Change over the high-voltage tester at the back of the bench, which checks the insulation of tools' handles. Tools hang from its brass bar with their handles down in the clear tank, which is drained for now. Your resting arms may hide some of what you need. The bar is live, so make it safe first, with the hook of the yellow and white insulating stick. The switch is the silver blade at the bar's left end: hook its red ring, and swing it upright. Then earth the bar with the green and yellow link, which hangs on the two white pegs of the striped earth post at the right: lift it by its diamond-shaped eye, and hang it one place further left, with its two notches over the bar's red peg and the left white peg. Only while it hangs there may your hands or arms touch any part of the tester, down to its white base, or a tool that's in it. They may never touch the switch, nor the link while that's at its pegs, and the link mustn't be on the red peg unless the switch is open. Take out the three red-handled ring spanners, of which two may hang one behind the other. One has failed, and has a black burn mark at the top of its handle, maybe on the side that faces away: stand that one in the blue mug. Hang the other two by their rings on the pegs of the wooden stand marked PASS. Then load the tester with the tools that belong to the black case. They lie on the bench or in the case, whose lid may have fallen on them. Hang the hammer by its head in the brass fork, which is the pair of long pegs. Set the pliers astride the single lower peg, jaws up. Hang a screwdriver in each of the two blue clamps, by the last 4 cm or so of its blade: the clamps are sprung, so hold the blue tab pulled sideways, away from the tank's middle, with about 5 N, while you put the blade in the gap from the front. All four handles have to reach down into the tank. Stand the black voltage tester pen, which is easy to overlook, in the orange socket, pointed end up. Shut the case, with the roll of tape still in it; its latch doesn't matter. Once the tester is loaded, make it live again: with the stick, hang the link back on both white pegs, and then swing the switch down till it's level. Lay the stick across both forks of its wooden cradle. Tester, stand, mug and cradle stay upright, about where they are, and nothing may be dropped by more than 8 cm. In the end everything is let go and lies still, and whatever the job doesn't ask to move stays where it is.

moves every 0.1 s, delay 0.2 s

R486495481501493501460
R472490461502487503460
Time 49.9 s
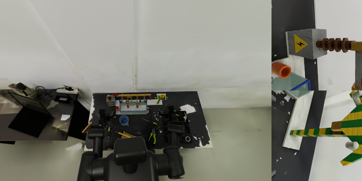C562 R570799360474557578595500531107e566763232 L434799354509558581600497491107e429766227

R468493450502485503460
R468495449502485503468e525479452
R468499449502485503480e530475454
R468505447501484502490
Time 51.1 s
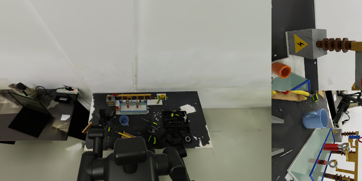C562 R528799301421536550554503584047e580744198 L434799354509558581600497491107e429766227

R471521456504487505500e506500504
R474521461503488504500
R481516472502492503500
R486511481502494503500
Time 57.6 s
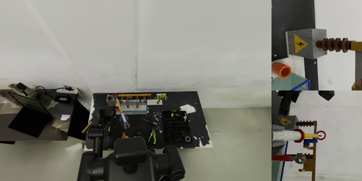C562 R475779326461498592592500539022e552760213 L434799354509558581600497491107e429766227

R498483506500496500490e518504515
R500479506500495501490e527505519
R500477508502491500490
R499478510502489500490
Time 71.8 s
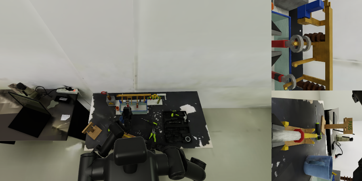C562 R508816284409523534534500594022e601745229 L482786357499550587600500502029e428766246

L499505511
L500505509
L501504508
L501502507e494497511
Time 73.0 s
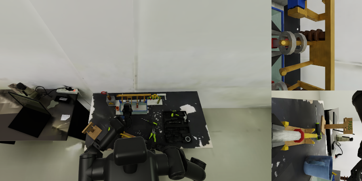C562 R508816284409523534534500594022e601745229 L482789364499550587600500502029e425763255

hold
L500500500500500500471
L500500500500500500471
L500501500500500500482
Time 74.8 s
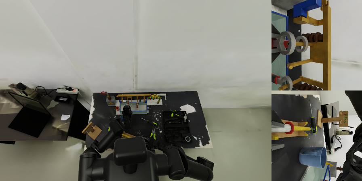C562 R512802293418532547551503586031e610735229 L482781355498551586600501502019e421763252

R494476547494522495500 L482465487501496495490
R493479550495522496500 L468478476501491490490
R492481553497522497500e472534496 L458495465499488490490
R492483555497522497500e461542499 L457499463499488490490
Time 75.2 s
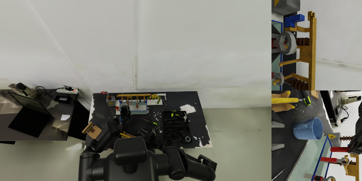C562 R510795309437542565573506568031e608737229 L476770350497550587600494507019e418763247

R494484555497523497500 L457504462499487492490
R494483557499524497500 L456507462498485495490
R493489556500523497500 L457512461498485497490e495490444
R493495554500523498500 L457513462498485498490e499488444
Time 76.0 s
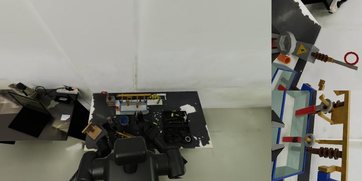C562 R505791351492550586600501509031e569763240 L439776318466553577585483549019e410754206

R500502512500505499500e496500516 L458517462497485504490e512480458
R500501504e509498514 L459520462496484504490
R503500501 L459523463497485506490
L460526464497486507490
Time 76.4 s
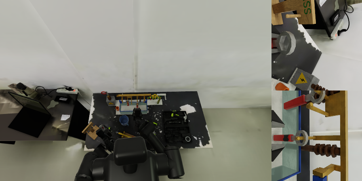C562 R504791355498550587600501502031e563765245 L424782305449553568575489565019e412748193

L465525468496487506490e519489478
Re509498508 L469522472496489505490e520493483
Re511497510 L477516479498492504490
R501500502 L482512485498494503490
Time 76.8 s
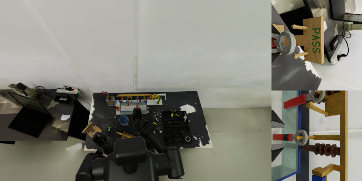C562 R504792355498550586600501502031e565764247 L411791293434551555563497578019e417743185

L491506493499497501490
L496502497
hold
hold
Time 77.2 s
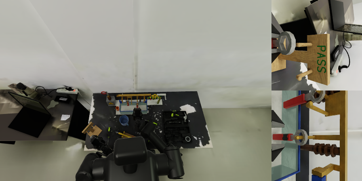C562 R504791355498550587600500502031e567764249 L407794289430550551559500581019e419742183

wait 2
R502507513 L495500505
R502514525 L491500510500499500490
R502511524 L492498511
R502508521 L491500510
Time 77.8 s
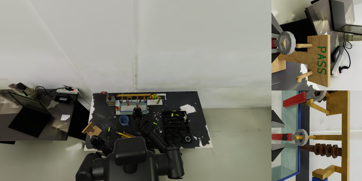C562 R504795359498550586600500503031e566764251 L405794290430550551559500581019e419743184

R501509520 L490502509
R501508518e500496519 L490502508
R501504511e504496516 L494501506
R501501505 L494502506
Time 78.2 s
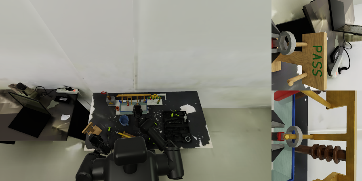C562 R504799367498550587600501502031e564763256 L401795293430550550558500581019e418745186

L493502507
L492501507
L493501506
Re506497507 L496501504
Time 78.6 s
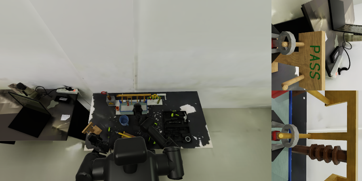C562 R505799368498550587600500502031e565762259 L399796295430550550558500581019e417746188

Re507496509 L497502504
L496504504
L495504504
L496503504
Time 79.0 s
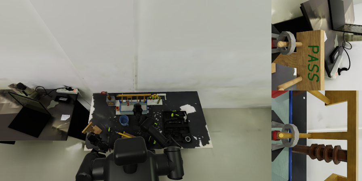C562 R505799368498550587600500502031e567762261 L397797296430550550558500581019e416746189

L498501503
L499499502
hold
hold
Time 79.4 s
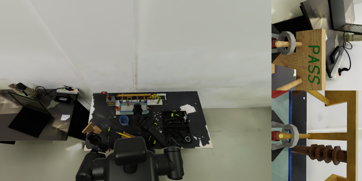C562 R505799368498550587600500502031e567762261 L396798297430550550558500581019e416747189

R500500500500501500469
R500500500500501500469
R499499500500500500481
R499499500500500500482
R499500500500500500482
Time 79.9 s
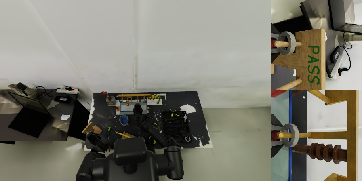C562 R505799368499550587600500501019e567762261 L396798297430550550558500581019e416747189

R499500500500500500482
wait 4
R499495497
R500490494
R500491486
R502494479
R501491476
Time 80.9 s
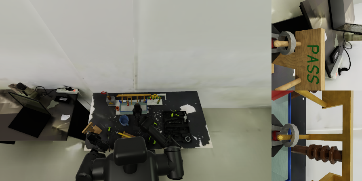C562 R504796366499549587600500501019e568762259 L396798297430550551558500581019e416747189

R500486476
R500472483
R500462488
R500451496
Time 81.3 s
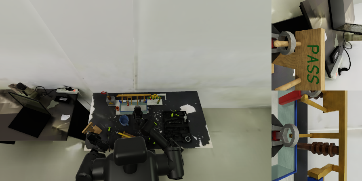C562 R505788356499551586600499501019e571762256 L396798297430550551558500581019e416747189

R499447499
R490462494504492504490
R482479488506483507490
R481498481506479506490
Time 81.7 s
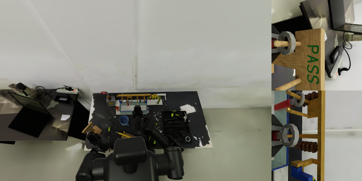C562 R502772355493548587600502506019e574761257 L396798297430550551558500581019e416747189

R478502479506477506490
R476505476505476503490
R477504477506477502490
R476504477505476500490
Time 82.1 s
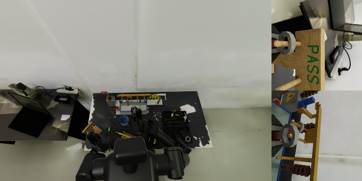C562 R493771347461539583592508539019e585756256 L396798297430550551558500581019e416747189

R477505478504476498490
R477503480502477495490e510491513
R477503480501477492490e504492518
R479500482499481492490
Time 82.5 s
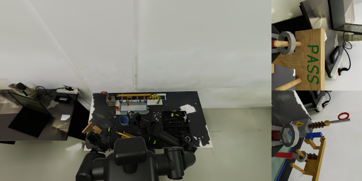C562 R482774337435537567573504568019e592751259 L396798297430550551558500581019e416747189

R483500485497485491490
R486499489496489493490
R488497493497492495490
R494498496499496497490
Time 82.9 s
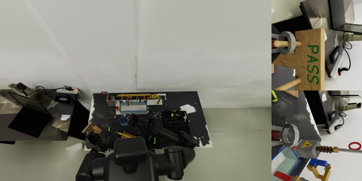C562 R475775330427548549556500583019e592749266 L396798297430550551558500581019e416747189

R497497499
hold
hold
hold
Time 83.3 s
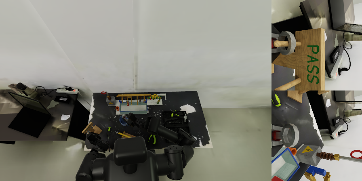C562 R474774329427550546553499585019e589749270 L396798297430550551558500581019e416747189

hold
R496514501496500495490
R493529504493500490490
R492526506494500491490
R493527506493500490490
R493529505493500488490
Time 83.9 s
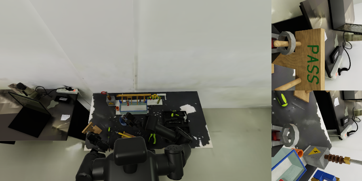C562 R472783330432560542553500585019e583751274 L396798297430550551558500581019e416747189

R493523505494500491490
R495518504496500495490
R498518503498500497490
R498517501499500498490
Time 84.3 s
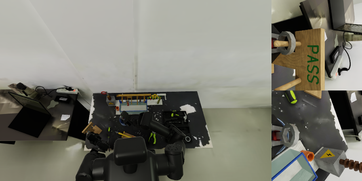C562 R469792332441572537553500585019e575752278 L396798297430550551558500581019e416747189

R498511501
R498509501499500499490
R499508501e494503499
R499508501499500499490
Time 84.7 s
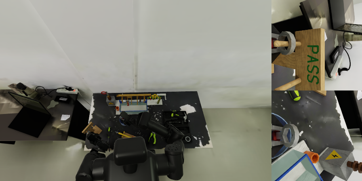C562 R469798332442574536553500585019e573753279 L396798297430550551558500581019e416747189

R500509500
R500508501499500498490
R499508500
R499504501
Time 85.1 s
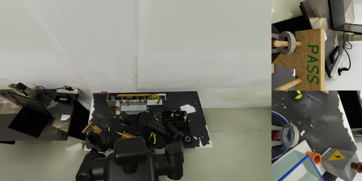C562 R468801332444575535552500585019e571753279 L396798297430550551558500581019e416747189

R501502501
hold
hold
R500500500500500500514 L500500500500500500514
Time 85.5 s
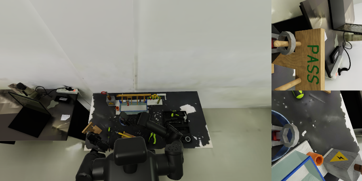C562 R468802332444575535552500585019e571753279 L396798297430550551558500581019e416747189

R500500500500500500508 L500500500500500500511
R500500500500500500506 L500500500500500500509
hold
hold
hold
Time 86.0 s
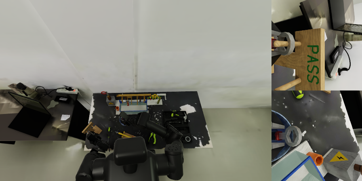C562 R468802332444575535552500585026e572753279 L396798297430550551558500581028e417746188

hold
R511481494 L517489489
R521461487 L534477479
R529464483499508506500 L550476485498506498500
R530478479498515511500 L553477496497511497500
R535494470495519513500 L552478508498514498500
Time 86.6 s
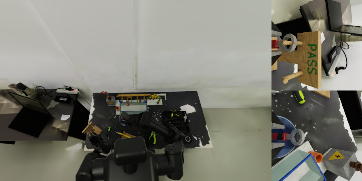C562 R476790327443573538558503582026e578754269 L410789293432550553562501578028e418745186

R534496469495521514500 L552480513499515498500e510506503
R536501468492521514500 L551484523500515498500e515516511
R535501467490520515500 L549488529499514497500
R538502471490519514500 L547490536500514498500
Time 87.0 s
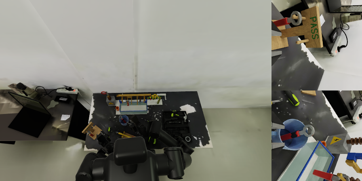C562 R488787318441565548574520564026e589754249 L427783298443553563575502566028e420747189

R538503473489519513500 L547491539501514498500
R540504477487519513500e514472441 L547493539500515498500
R540505479486518513500e510471446 L547493540501515499500
R543506484486519512500 L545494541502514499500
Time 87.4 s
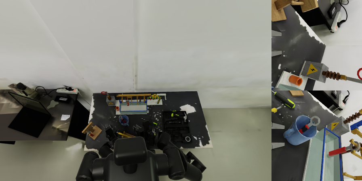C562 R502786308442560555581544538026e598745225 L446780313458555573587501549028e425757201

R544507487485519511500 L545497541501515499500
R545508491484518509500 L542499543501515500500
R546509495484518508500 L539500545502514500500e500511553
R548509497483518507500 L536503547502514500500e495507555
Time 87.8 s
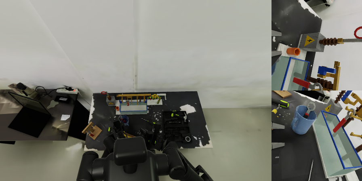C562 R519788304446563556577563504026e602735209 L463779330475554580596500530028e428764219

R548510498483518507500 L533505549503515501500
R548509499483519505500e499488487 L529506544502513501500
R548509499482519503500e498491490 L526506538502511501500
R546508501483518503500 L521504528502508500500e493496533
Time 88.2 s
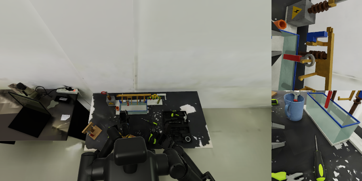C562 R537792303453571552567567468026e603728204 L476781348491552585599500510028e428766238

R546509504483518502500 L514503520501506500500e491495527
R545510507482519500500 L507502510501504501500
R543510511483519499500 L503501503
R539509516484518498500 L502502499
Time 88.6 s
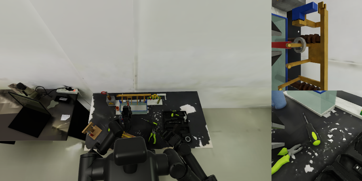C562 R557796304465584541549554431026e604728205 L481782357499550587600500501028e426765248

R538510519483518497500 L502501499e493497507
R534510524484518496500 L502501499e491497509
R532511527484518495500
R530511529485518493500 L502501500
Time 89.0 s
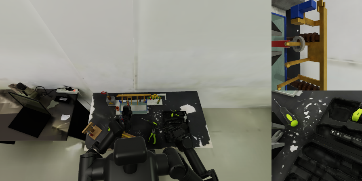C562 R571801309477594527532533411026e605733213 L481782357499550587600500501028e424765249

R530511531485517492500 L501502500
R526510529487515492500 L501502499
R524509527489513492500e509500551 L502501499e494497506
R517507520492510494500e511493541 L502501499e493497508
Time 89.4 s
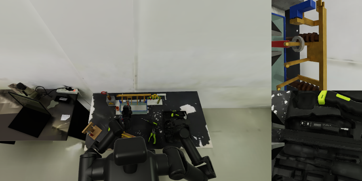C562 R583806320493599509511509401026e606740231 L481782357499550587600500501028e423764251

R515504514494507495500
R506503506496503498500 L501502499
R502500503e503497507 L501502499
Re503496502 L501502499
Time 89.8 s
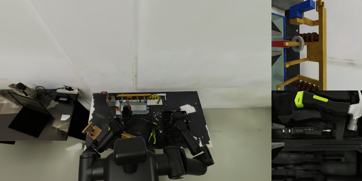C562 R588808325500600500500500400026e608740243 L482782357499549587600500501028e421763252

L502502499
L502502499
hold
hold
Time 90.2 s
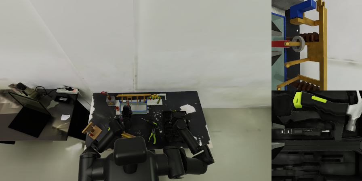C562 R588808325500600499500499400026e608739245 L482782357499550587600500501028e421763253

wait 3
R506510505500500500495 L500506510
R510518509500499500494 L500510519
R509515506e506492510 L499508516
R503512502e508490508 L500506513
R504511500 L500506513
